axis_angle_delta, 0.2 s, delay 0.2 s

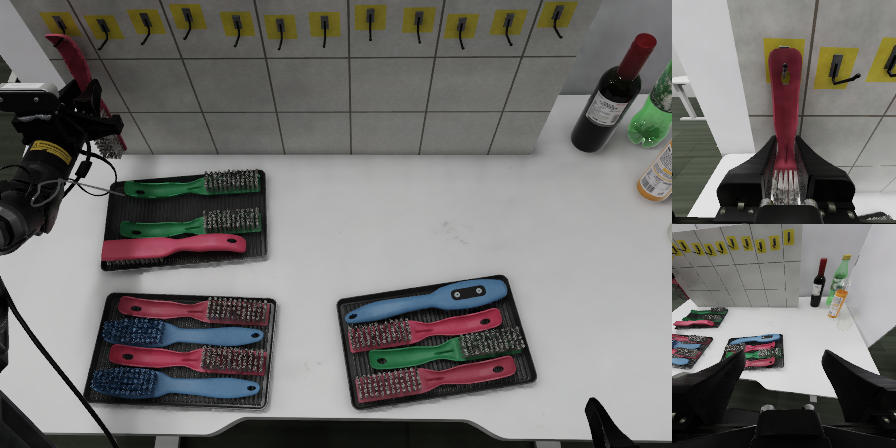R 102 -283 259, 86 16 -48, 13 -99 -10, 99. L 532 395 219, 98 -3 -18, -3 -100 1, 22. Camera -6 -2 853, 46 4 -89, 3 -100 -3

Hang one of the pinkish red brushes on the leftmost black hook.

right position: 0.0 0.0 0.0
left position: 0.0 0.1 0.1; gripper: 3.8
